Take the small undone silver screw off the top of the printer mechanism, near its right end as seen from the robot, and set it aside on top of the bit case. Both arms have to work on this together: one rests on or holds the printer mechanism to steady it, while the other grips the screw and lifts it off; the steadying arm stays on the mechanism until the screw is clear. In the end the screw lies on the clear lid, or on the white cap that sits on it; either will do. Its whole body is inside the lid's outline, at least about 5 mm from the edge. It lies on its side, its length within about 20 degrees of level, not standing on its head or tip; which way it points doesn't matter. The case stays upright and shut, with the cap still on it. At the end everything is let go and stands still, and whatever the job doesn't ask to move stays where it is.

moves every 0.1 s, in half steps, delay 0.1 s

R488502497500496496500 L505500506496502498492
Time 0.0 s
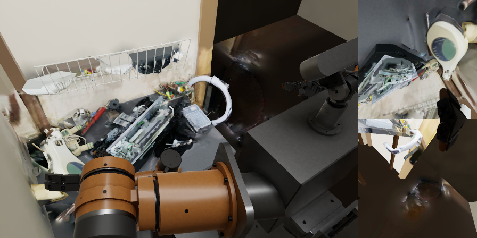C547 R647715513458560569414500448150e697710437 L409721391451539578427530439151e464713324

R477502494497490492500 L507500511490504499492
R473502492497488492500 L509498513490504499500e533500491
R473502492497488492500e505498486 L509498513490504497500e539500490
R473502492497488492500e504498484 L511502509488502497500
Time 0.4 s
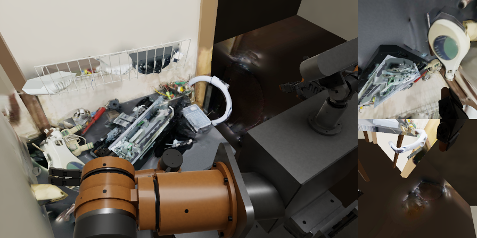C547 R642715512457563565418504442150e698710437 L411720394454545577425527439144e467713324

R477504492497490494500 L509498513490504499493
R475504492497490492500 L509498515490504497493
R473504492497490492500 L509498513490504497500
R473502490499488492500 L509498513490504497500
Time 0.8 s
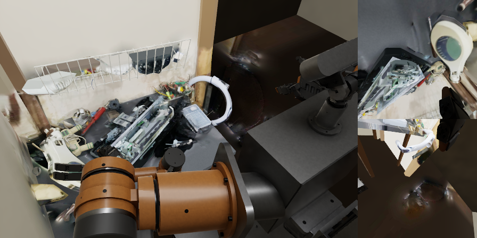C547 R636716510456567560424507436150e699709436 L413720396457552574424523439136e469713323

R473502492499488492500 L509498513490504499500
R473502492497490492500 L511498513490504499493
R473502492497490492500 L509498513490504497493
R473502492497488492500 L509498515490506497500
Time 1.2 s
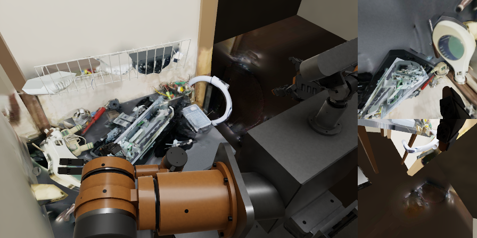C547 R631717508456571555430511430150e700709437 L415720399460559570423519440129e470713324

R475502492497488492500 L509498515490506499500
R475502492497488494500 L509498513490504499500
R473502492497490492500 L509498513490504497493
R473502492499490492500e500500522 L509498513490504497493
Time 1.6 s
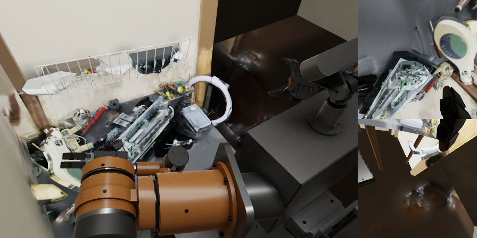C547 R626717507455574550436513424150e702708438 L416720402463564567421515441129e471713324

R473502492499488494500e502500526 L509498513490504497500e485498513
R473502492497488492500 L511498515490504497500e481498516
R473502492497488492500 L510496517490504499500
R473502492497488492500 L509498513490504499493
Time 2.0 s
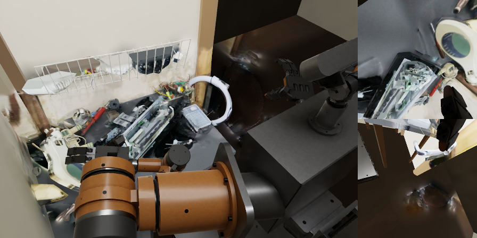C547 R619718505456578545444515418150e702708442 L419719405466572561419512442122e469712326

R475502492497490492500 L509498513490504499493
R473502492497490492500 L509498515490504497500
R473502492497488492500 L509498515490504497500e481498516
R475502492497488494500 L509498513490504499500e477498516
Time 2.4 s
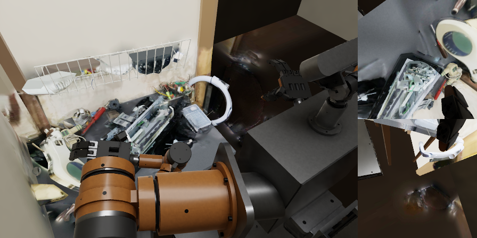C547 R614719504457581540452517414150e703708443 L421719408469577556418508444115e469712328

R475502492499490492500 L509496515490506499493
R473502492499490492500 L509498515490506497493
R471502493497488492500 L509498515490504497500
R473502492497488492500 L509498513490504499500
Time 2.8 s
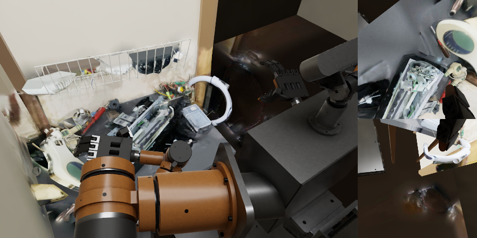C547 R608719502459584535461518410150e703708446 L423719411472582550416505446107e466712331

R475502492497490494500 L509498513492504499500e482496520
R473502492497490492500 L511498513492504497494e478494524
R473502492497488492500 L510496517492504499494
R473502492497488492500 L509498515490504499500
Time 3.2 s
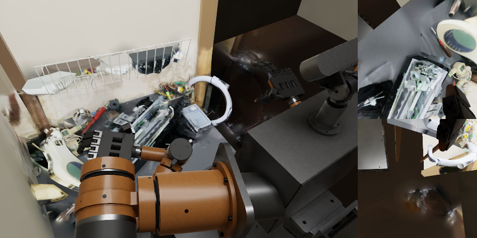C547 R602720500462587530470519407150e703708448 L425718413475586545414502448101e465711334

R473502492497488492500 L511500515490504499500
R473500492497490494500 L511500515492504497500
R475502492499490492500 L509500513492504497493e484494520
R473502492497488492500 L509498513492506499493e480492520
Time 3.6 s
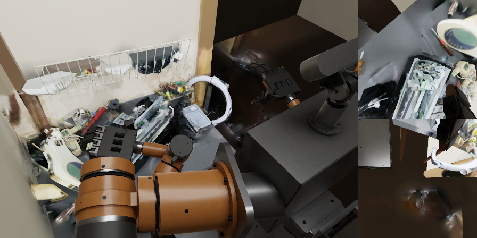C547 R597721499465590525479519404150e703708450 L427719416478589539413500451097e465710337

R473502492497488492500 L509496515492506501500
R473502492497490492500 L511498515492504499500
R473502492497490494500 L511500515492504499500
R473500492497488494500 L511500513494504499494
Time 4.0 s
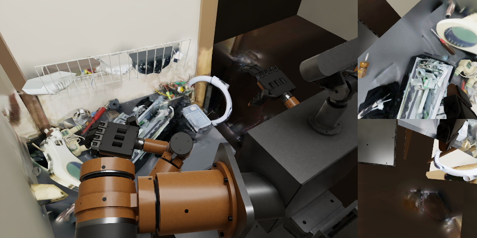C547 R591721497469593521488518402150e702708453 L429718419479592533411497454094e463708340

R473500492499488492500 L511500513494504499494e488492519
R473500492499490492500 L511500515492504499500e484490524
R473502492497490492500 L511498515492506499500
R473502492497488494500 L511500513494506499500
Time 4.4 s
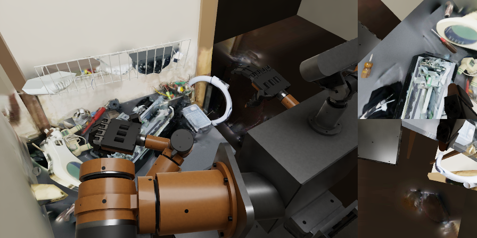C547 R586722496472594518496517402150e700708455 L431718422481594529410495457087e462707343

R473502492497488492500 L511500513494504499494
R473502492497490492500 L511500515494504499494
R473500492497490494500 L511500515494504499500e492490521
R473500492497488492500 L511500513494504499500e488488521
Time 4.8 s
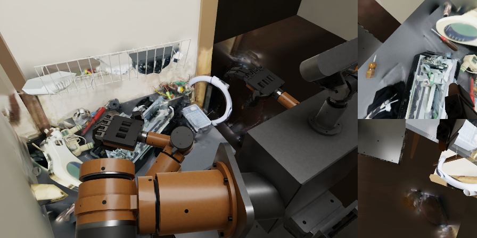C547 R579723494477597513507515401150e698708457 L434719425483596524408494461080e463706346

R473500492497488492500 L511498515494506501500
R473500492497490494500 L516502517492506499492
R473500492497490494500 L518502520492506499492
R473500492497488492500 L518500520494506499500
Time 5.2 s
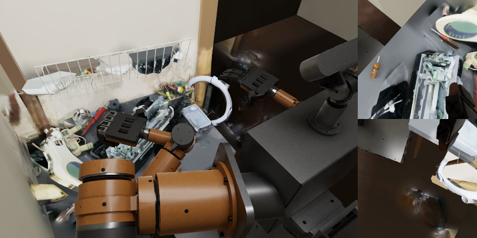C547 R574723492482598509516512402150e695709460 L437719428485597520407492465073e462704349

R473502492497488492500 L520502520494508499500e494486523
R473500492497490494500 L520502520492508499500e492484525
R475500494497490494500 L518500520494506501490
R477500494497490494500 L520502520496506500490
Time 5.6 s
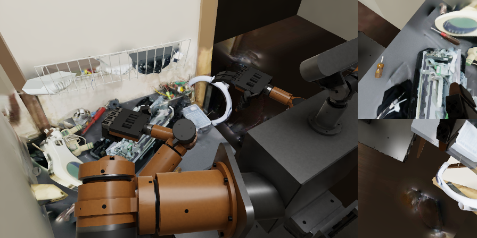C547 R568724490487599506525509403150e691709462 L441719433486598515405491470068e462702353

R477500494499492494500 L520504520494508499500
R477500494499492494500 L520504520494508499500
R477500492497490494500 L520504518496506500500e498486518
R477500492497490494500 L520504518496506500500e496486520
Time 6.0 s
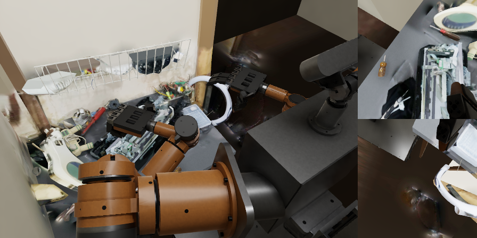C547 R564724489492600504531507405150e687709465 L446720437487599512403491476062e464700355

R486500495498494496500 L513498515
R486500495498496496500 L515502513498506500491
R479500494499492494500e480502502 L520504516498508498491
R477500494500490496500 L520504518498506498500
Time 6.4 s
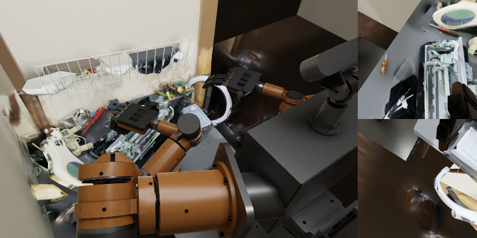C547 R560725488496600503537504407150e683709467 L449721440488599510402490480053e464698358

R479500494498492496500 L520504518498506500500
R479500494497492494500 L520506518498508500500e498488516
R477500494497492494500 L522506518498508500500e496486516
R484500496500494496500 L515500515
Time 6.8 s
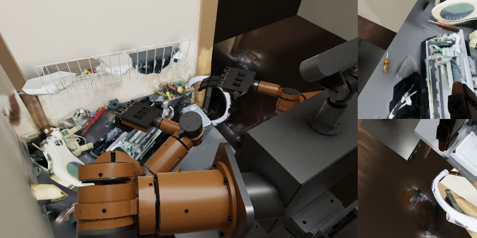C547 R556725487500600501543501410150e678709469 L453722444489599509402490486053e465696360

R484498496500494496500 L515504513500506500491
R481500494497492494500 L520506516500508500491
R479500494497492494500 L522506516500506500500
R479500494499492494500 L522504518500506500500e503486514
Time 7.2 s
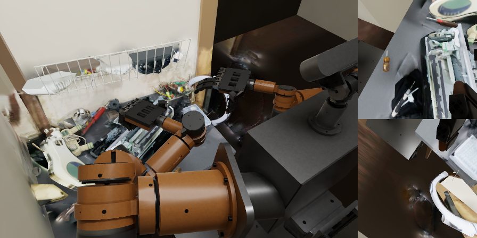C547 R552725486504600500547498412150e674708472 L457723447489599510401490490043e466695361

R477500494497490494500 L522506518500508500500e500486516
R477500494498490496500 L520504518500508500500
R482500496500494496500 L517504514
R484502496499494494500 L517504514500506500492
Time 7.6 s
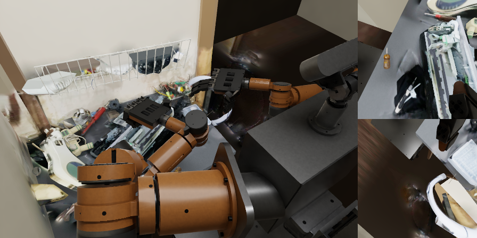C547 R548726485509600499553495415150e669705477 L462724451490599510401490495044e467693363

R481500494497492494500 L520504516500508500492
R479500494497492494500 L522506516498506500500
R480500496500492496500 L522506518500506500500e505486514
R480500496500492496500 L522506518500508500500e501486514
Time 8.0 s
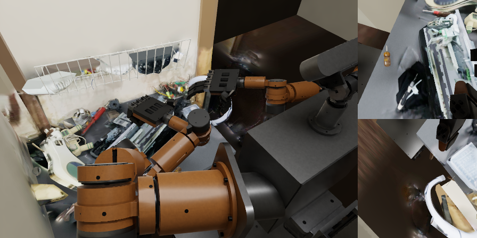C547 R544726483513599498557491418150e664703480 L466725455490599511400490500035e470692364

R482500496499492494500 L518502516500508500500
R482498496499492494500 L517504514
R488498497 L511504509500502500500
R490500497498496498500 L511502507498504500491
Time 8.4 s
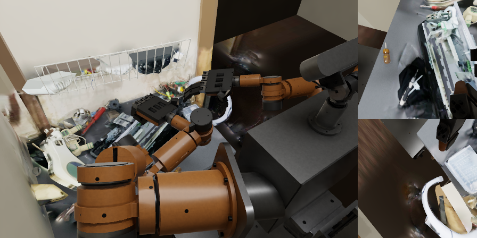C547 R540727483517598498561488422150e659700484 L470726458491599511401490504035e471690366

R489502495 L511502509500504500491
R490500497500496498500 L511502511500504500500
R490500497500494496500 L511504509e499488512
R490498499 L511504507500504500500e499486512
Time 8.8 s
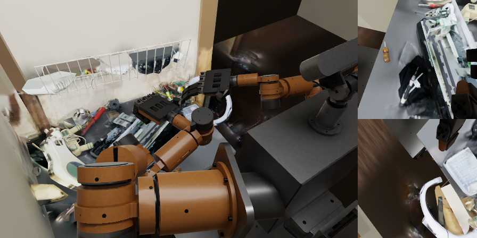C547 R538727482519598498563486424150e657698485 L472727460491599511401490507026e472689367

R490498497500496498500 L509500509
R491500495 L509502507
R492500499500498498500 L509500505500502500500
R494502499500496498500 L507500505
